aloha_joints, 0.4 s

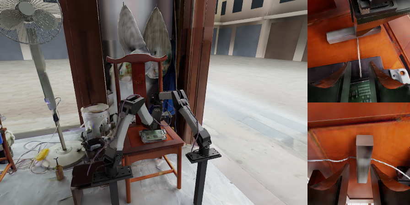R joints 16 143 127 -74 0 111, 466 -111 448, 0 1 -100, -100 8 0, 32. L joints -53 120 61 36 -34 -13, 378 -82 475, 90 -28 -33, -31 -95 -1, 26. Camera -738 280 1094, 90 -28 -34, -30 -95 0
[-0.929, 2.096, 1.058, 0.627, -0.587, -0.222, 0.30, 0.281, 2.498, 2.210, -1.285, -0.003, 1.930, 0.37]

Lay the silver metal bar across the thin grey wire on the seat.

[-0.934, 2.074, 1.052, 0.610, -0.591, -0.224, 0.32, 0.259, 2.304, 2.068, -1.292, 0.010, 1.908, 0.44]
